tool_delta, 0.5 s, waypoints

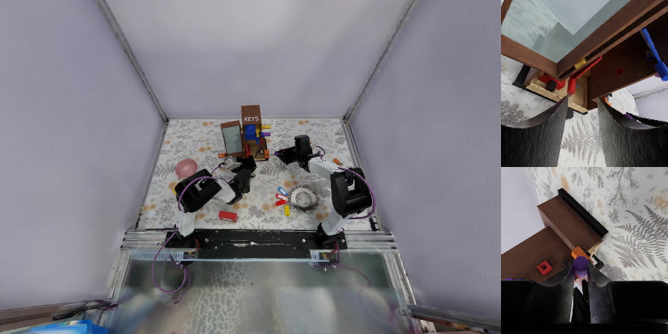R 131 855 587, -33 67 66, 16 73 -66, 18. L -30 850 555, -5 4 100, 68 -73 6, 40. Camera 957, -2 86 51, 100 2 0

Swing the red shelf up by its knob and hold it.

R508444509524498504482 L491489502504499502501
